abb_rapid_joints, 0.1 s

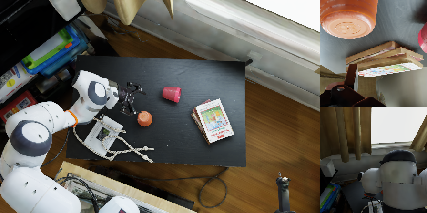R joints 75 79 -39 -105 8 140 128, 477 114 138, 11 -75 -65, 99 11 3, 88. Camera 244 -82 1485, 18 8 -98, 35 -94 -2
MoveAbsJ [75.5,78.9,-39.5,-104.8,8.1,139.8,128.2], vmax, fine, tool0;
g_MoveTo 88.0;

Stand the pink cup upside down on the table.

MoveAbsJ [69.2,78.9,-40.3,-100.0,6.7,138.2,123.7], vmax, fine, tool0;
g_MoveTo 87.8;
